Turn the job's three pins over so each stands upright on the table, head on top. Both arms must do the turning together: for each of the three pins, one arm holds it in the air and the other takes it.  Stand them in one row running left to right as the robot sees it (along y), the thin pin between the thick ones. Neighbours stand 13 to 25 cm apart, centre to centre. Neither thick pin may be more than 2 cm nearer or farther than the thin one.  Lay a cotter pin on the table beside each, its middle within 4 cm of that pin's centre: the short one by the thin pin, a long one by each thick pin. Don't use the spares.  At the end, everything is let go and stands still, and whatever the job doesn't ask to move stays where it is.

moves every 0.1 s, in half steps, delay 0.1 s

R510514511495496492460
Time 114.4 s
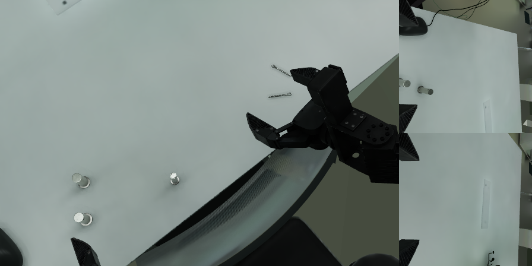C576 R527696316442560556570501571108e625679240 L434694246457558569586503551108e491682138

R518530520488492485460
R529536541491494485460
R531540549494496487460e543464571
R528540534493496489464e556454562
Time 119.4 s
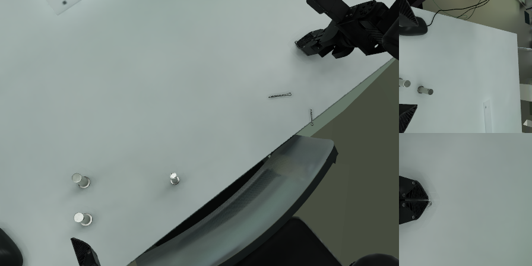C576 R558749362461589524552500585003e628655286 L434694246457558569586503551108e491682138

R493454500
R487438502
R490458501
R498486503
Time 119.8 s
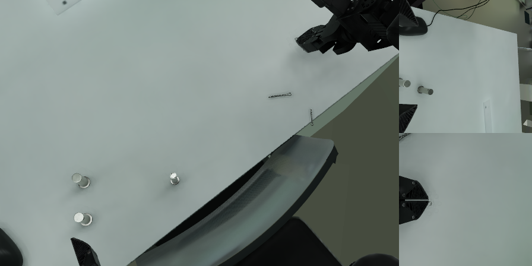C576 R556740362461589524552500585003e630653287 L434694246457558569586503551108e491682138

hold
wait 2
R481496493
R462492486498498499498
R437494480499494502498
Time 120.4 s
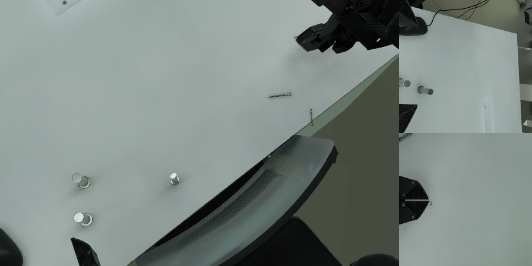C576 R555740360462590524552500585003e629653288 L434694246457558569586503551108e491682138

R432502482
R434508481501496503498
R438508483
R447512486502496501498
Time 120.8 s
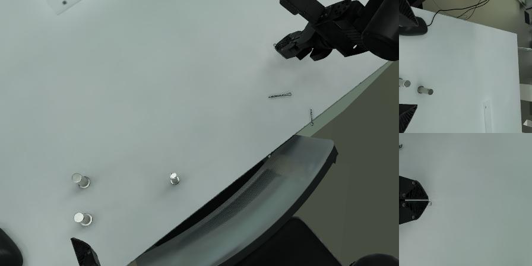C576 R542741356461589523550500587003e622659289 L434694246457558569586503551108e491682138

R450514486500494500498
R458518488
R461518490499496502498
R470520491
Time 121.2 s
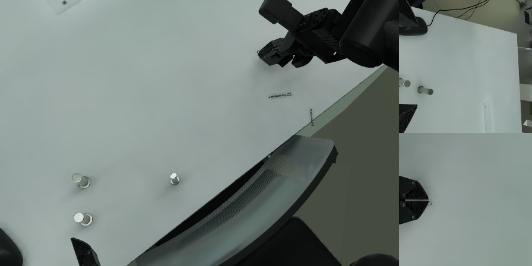C576 R535745354461589521547500588003e617662289 L434694246457558569586503551108e491682138

R474522493
R483518497
R489514498
R493506503502498501514
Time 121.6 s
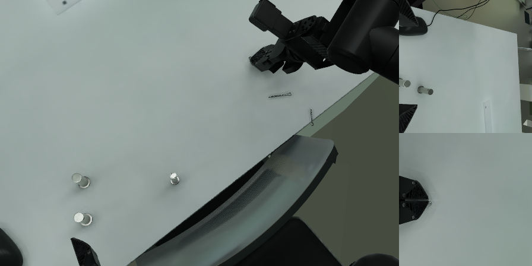C576 R531749353460589521547500588003e614664289 L434694246457558569586503551108e491682138

R496502500500498500514
R499488497500500500511
R500476496500500500505
R500454500
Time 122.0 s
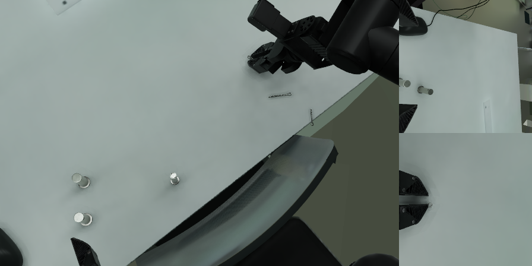C576 R530748353460589521546500589014e614664289 L434694246457558569586503551108e491682138

R501442503
R499460506
R499484506
hold
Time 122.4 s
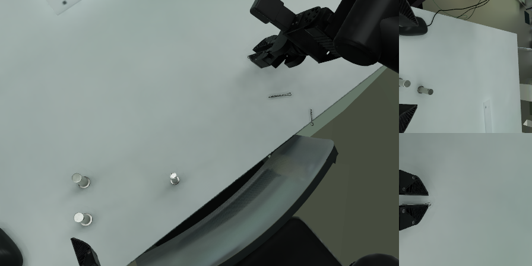C576 R531740352460589521546500589016e616662290 L434694246457558569586503551108e491682138

hold
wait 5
R509486489500484500520
R518472478500468500520
R539476467501466498515
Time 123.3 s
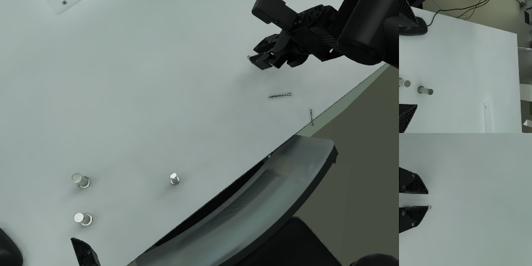C576 R532737351457589516536500593030e620657291 L434694246457558569586503551108e491682138

R549490450501468498506
R541502457499478497500
R542508458499478497500
R538506457500476500500
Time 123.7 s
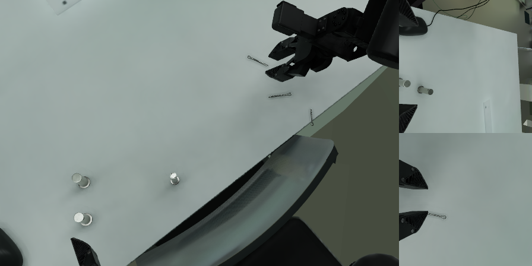C576 R539735342454588508517500599035e630647291 L434694246457558569586503551108e491682138

R542510458499478497500
R526508473499488497500
R519512481498492499500
R516514482500490500500
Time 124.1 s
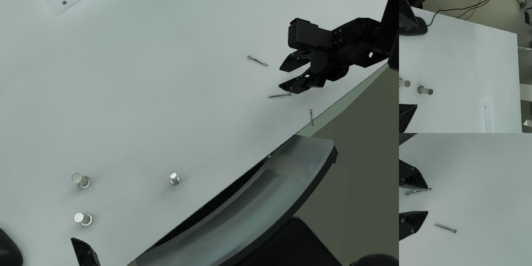C576 R544736337454589503507500600035e635640291 L434694246457558569586503551108e491682138

R520516482498490499500
R517514480498492499500
R516512486
R512510488500496500500
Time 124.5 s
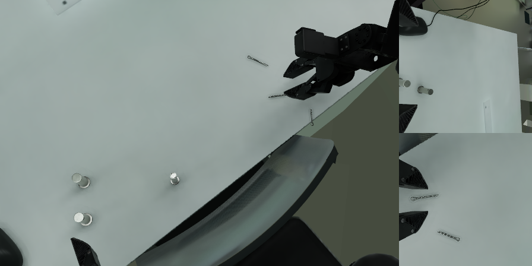C576 R547738334454589501501500600035e637638290 L434694246457558569586503551108e491682138

R508506491500494500500
R510508492
R509508489498496499500
R508508491
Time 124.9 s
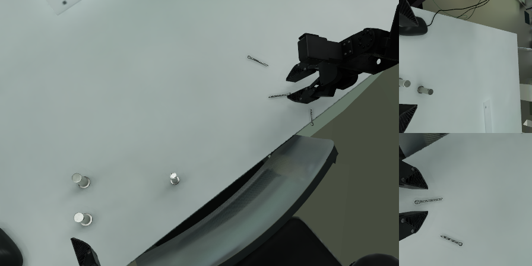C576 R549739332454589499498500600035e638636290 L434694246457558569586503551108e491682138

R505504496
R504504498
hold
hold
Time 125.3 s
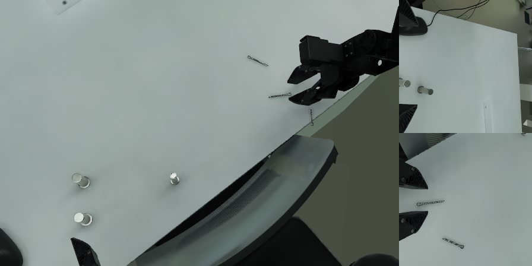C576 R550740331455589499497500600035e637637290 L434694246457558569586503551108e491682138

R488512497500498500487
R476522497500498500487
R467528496499498502490
R469528500
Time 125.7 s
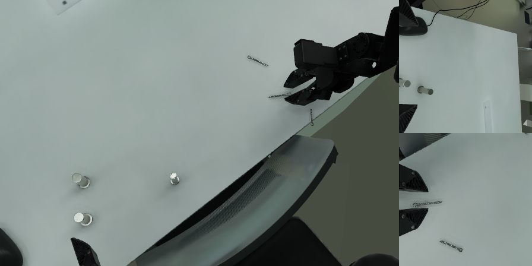C576 R546744331455589498496500600024e636642289 L434694246457558569586503551108e491682138

R477528500
R482526498
R489520498
R492516498
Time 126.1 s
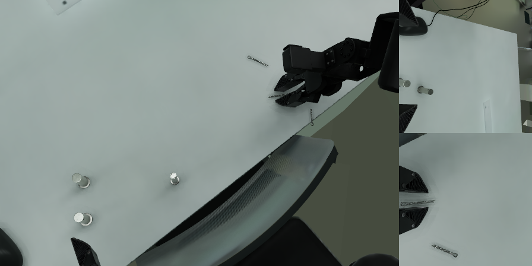C576 R543749331455589498496500600023e633648288 L434694246457558569586503551108e491682138

R496508500499498502477
R500508496500500500477
R504508498499500497485
R500500500500500500500
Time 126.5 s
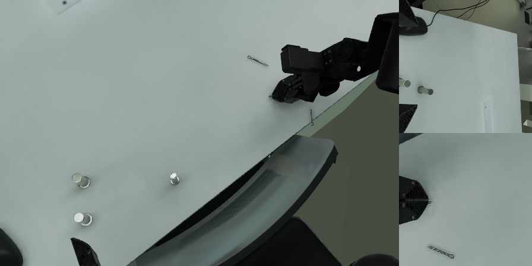C576 R543749332454589498495499600003e632648288 L434694246457558569586503551108e491682138

R500500500
hold
hold
hold
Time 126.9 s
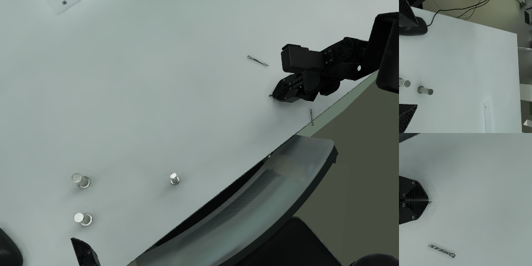C576 R543749332454589498495500600003e632648288 L434694246457558569586503551108e491682138

hold
R493480496501502498498
R485458493
R460452489502504501498
R443460486502510501498
